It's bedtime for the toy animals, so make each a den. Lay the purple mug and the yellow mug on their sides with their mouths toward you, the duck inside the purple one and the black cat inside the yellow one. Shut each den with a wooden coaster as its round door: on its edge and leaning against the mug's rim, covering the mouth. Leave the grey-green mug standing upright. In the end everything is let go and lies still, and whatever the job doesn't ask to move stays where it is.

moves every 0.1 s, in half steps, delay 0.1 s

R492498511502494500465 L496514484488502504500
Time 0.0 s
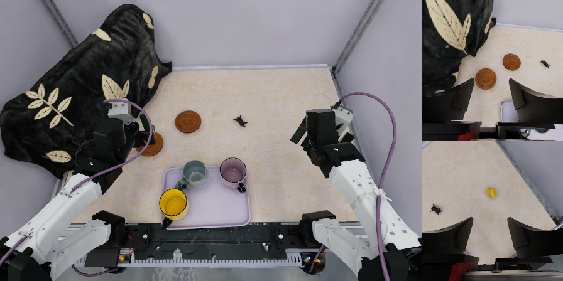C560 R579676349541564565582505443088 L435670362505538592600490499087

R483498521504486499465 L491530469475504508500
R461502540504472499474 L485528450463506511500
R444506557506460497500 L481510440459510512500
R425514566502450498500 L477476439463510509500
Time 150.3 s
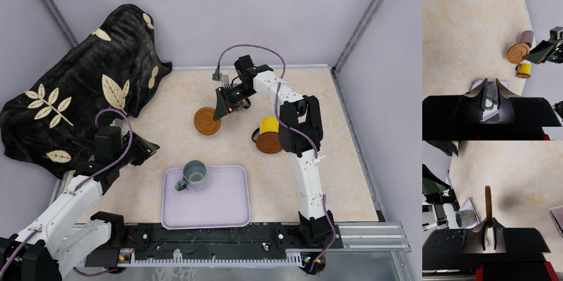C560 R498692386419557491539565566012 L446685351531560574567431528019

R549418556579474543490 L509492505503502495500
R545420556581474543490 L507496503
R539420561583474542490 L507494503
R533422562583474542490 L504496501
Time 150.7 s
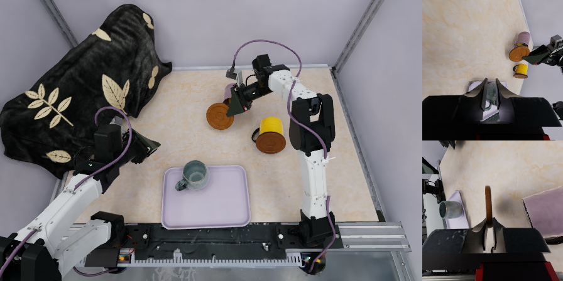C560 R510693391416554498530550581012 L446684352532558575565429527019

R516420552570478538490
R507420547568478537490
R500420544564480537490
R498420543562480535490 L500504498
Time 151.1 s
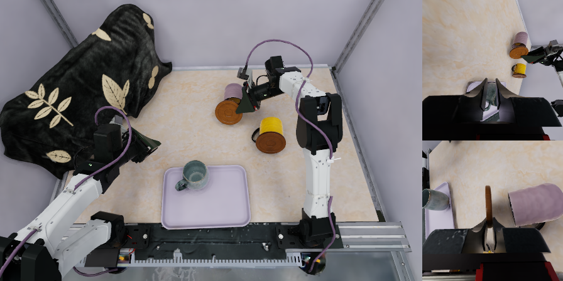C560 R518695396413550503523534591012 L447683352533557575565428525019

R494418539556482534490 L498504498
R491416534547486532490 L500504498
R492422527537490531490 L500504498
R493426519528492528490 L500504498
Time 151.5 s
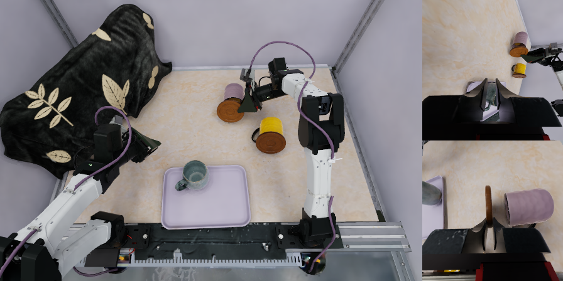C560 R520696397412547505517523596012 L447683352534557575565428525019

R493424519526494528490 L498504498
R493422519524494527490 L498504498
R493424519524494527490 L498504498
R489424522524494525490 L498504498
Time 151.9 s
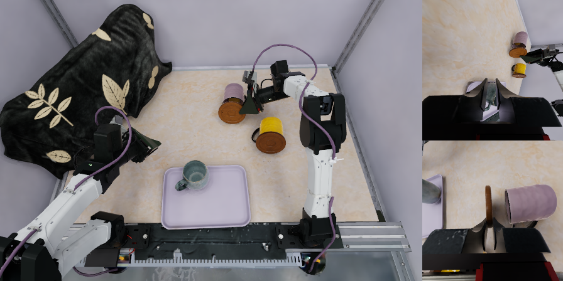C560 R522697397411545505517523596012 L447683352534557575565428525019

R487424520524494525490 L498504498
R485424520524494525490 L498504498
R485424520524494525490 L498504498
R483422521524494525490 L498504498
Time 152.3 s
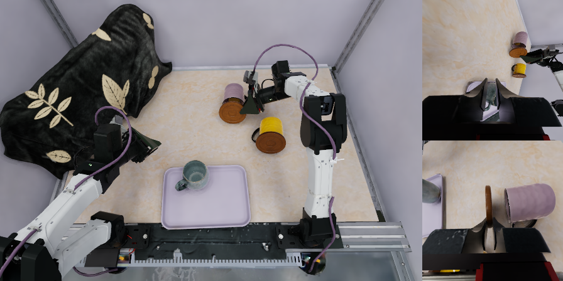C560 R522697397411545505517523596012 L447683352534557575565428525019

R483424521522494523490 L500504498
R483426519522494523490 L500504498
R484434514517494522490 L498504498
R486450512513494518490 L498504498
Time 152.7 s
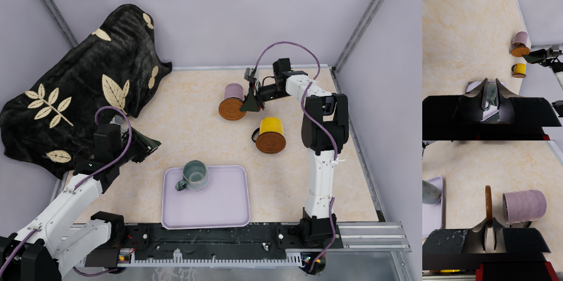C560 R522693399409542507516518597012 L447683352534557575565428525019

R489470506506494513490 L500504498
R492488501501496508490
R494496501
R498504498
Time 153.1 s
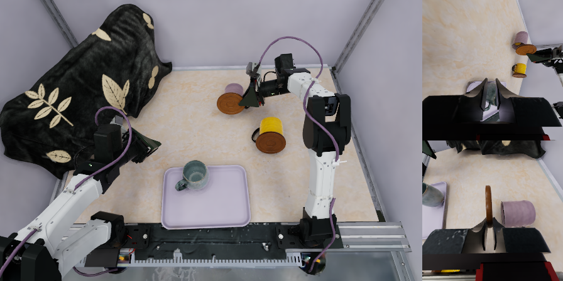C560 R520687400407535507513514598012 L447683352534557575565428525019

R500508500
R500510500
R500510500
R500512498
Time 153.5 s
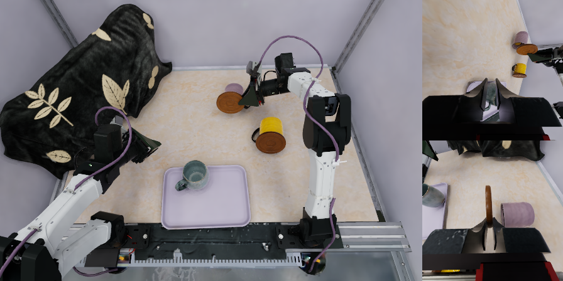C560 R520686400406534507512513598012 L447683352534557575565428526019

R502514498
R502512498
R502512498
R502512498
R503518506500500500490
R506524511504502499490
R510542513
R512548512
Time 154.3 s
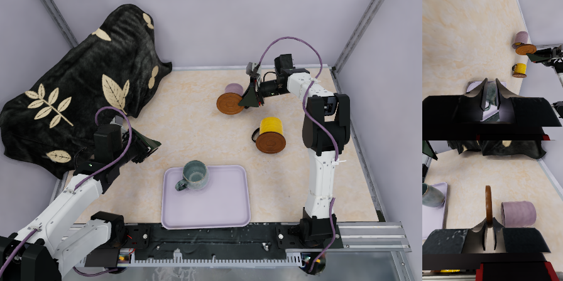C560 R520688400406534507512514598012 L447683352534557575565428526019

R513548508
R514554502498502500490
R510550497494500501490
R509544495494500499490
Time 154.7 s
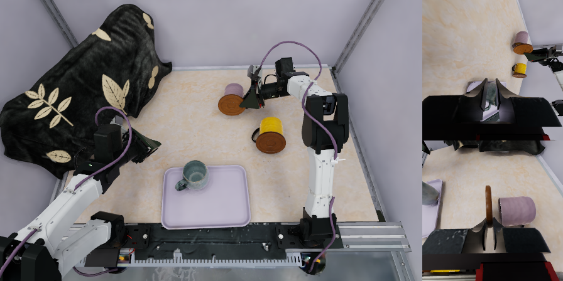C560 R522693402406534508514514598012 L447683352534557575565428526019

R507538493494500499490
R505524493
R504516499
R503514504
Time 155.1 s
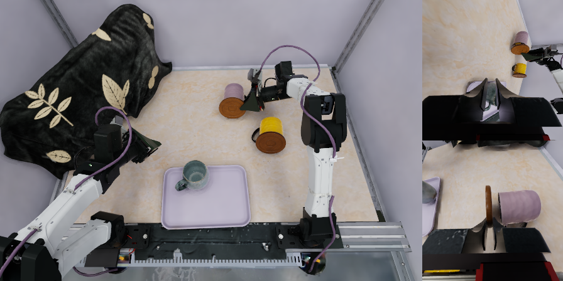C560 R523697402407535508514516598012 L447683352534557575565428525019

R503516510500500500490
R504512516
R504508512
R503508508
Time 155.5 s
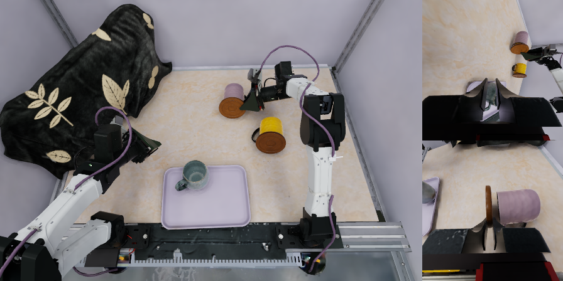C560 R523698403406534508514517598012 L447683352534557575565428525019

R504508501
R504510501
R504508501
R504508501
R504508501
R504508501
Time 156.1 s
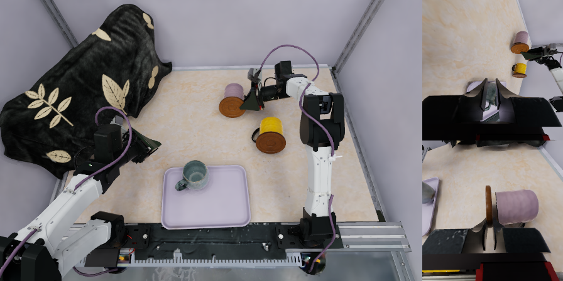C560 R523698403406534507514517598012 L447683352534557575565428525019

R502508502
R502508502
R502508500
R502508500
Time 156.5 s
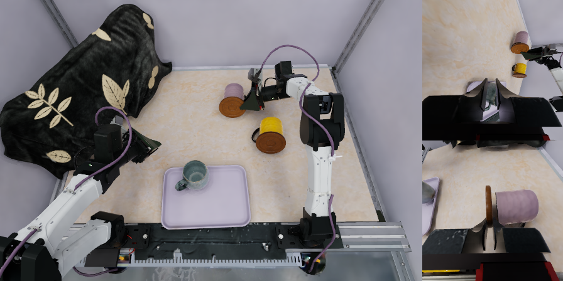C560 R523698403406534507514516598012 L447683352534557575565428525019

R502508500
R502508500
R502506500
R502508500
R502506500500500498514
R502502498500502498509
R500496498500502498508
R497484494
R496470488496498503500
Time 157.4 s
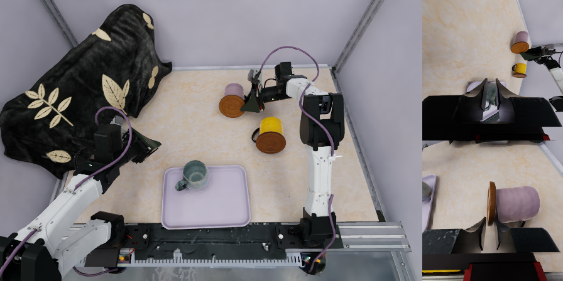C560 R524700404407536508515516598021 L447683352534557575565428525019

R499462482494496503500
R506450483495496505500
R512436488497498505500
R518426495
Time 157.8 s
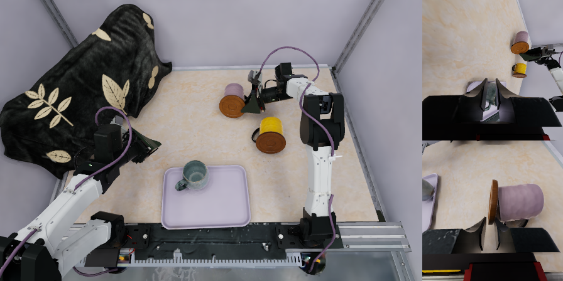C560 R524700402407537507514518597020 L447683352534557575565428525019

R520420495499498506500
R518410487495498507500
R517404477491498507500
R512390472485498508500
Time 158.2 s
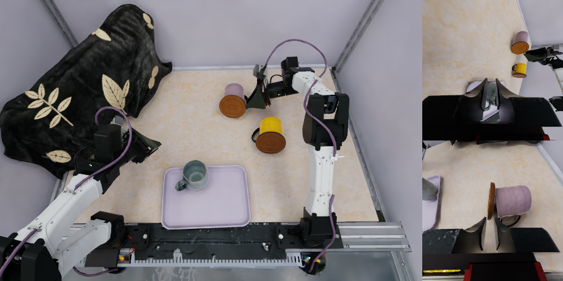C560 R529693403408538508515517597020 L447683352534557575565428525019

R510372470483500509500
R501360492499498508500
R495370507511498508500
R490410499509498509500
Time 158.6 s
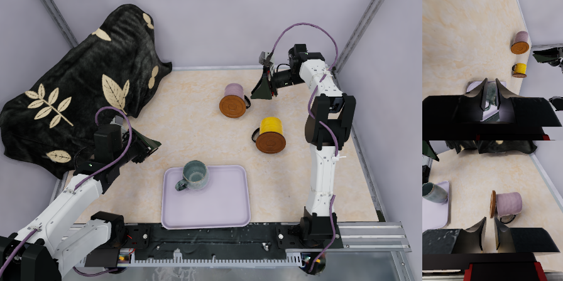C560 R532678404408538508516516597020 L447683352534557575565428525019

R489450492501498508500
R488478484493498509500
R489478483493498509500
R489478483493498509500
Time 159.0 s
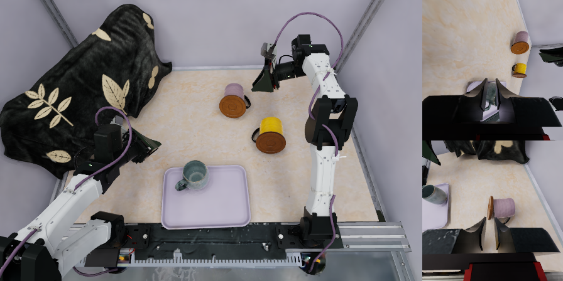C560 R532673406408538510516511598020 L447683352534557575565428525019

R488478484493498509500
R490478485493498509500
R490478489495498509500
R495480491497498507500
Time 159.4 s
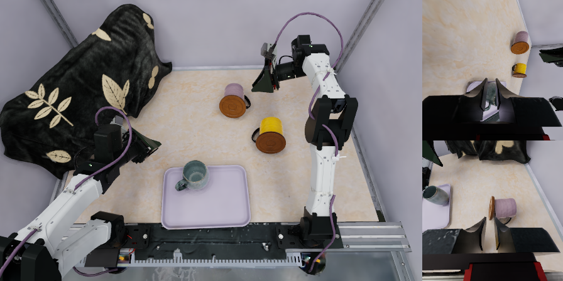C560 R532672405407537509515514598020 L447683352534557575565428525019

R495482497
R498486500
R499488504
R501496504
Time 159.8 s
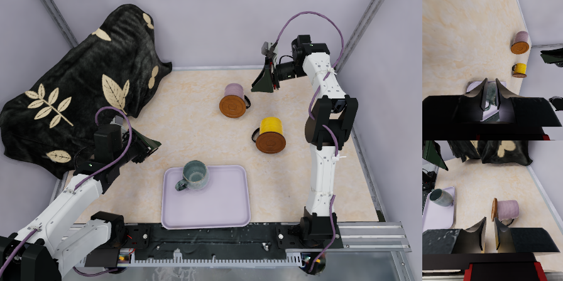C560 R531670404406535508514516598020 L447683352534557575565428525019

R501500504
R501500504
hold
hold
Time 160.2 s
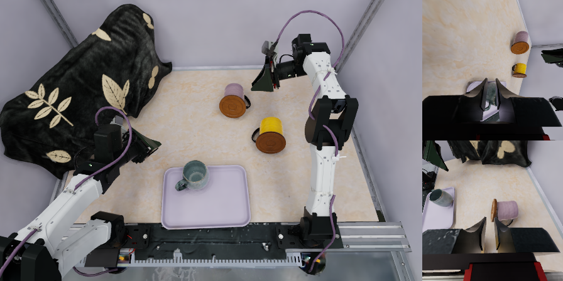C560 R531669404406534508514515598020 L447683352534557575565428525019

R502506502
R502506502
R500506502
R500506500
R500506500
R502504502
R502506502
R500504502
R500504500
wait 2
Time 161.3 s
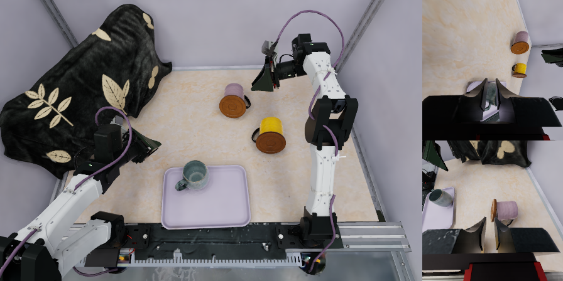C560 R531669404406534508514515598020 L447683352534557575565428525019

hold
hold
hold
hold
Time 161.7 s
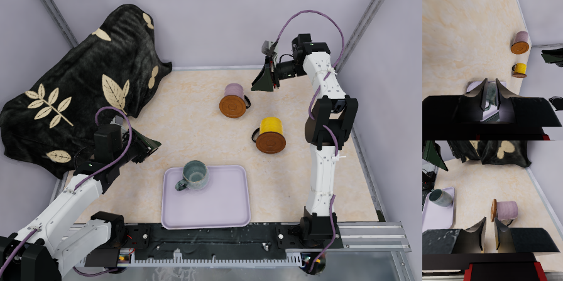C560 R531669404406534508514515598020 L447683352534557575565428525019

done
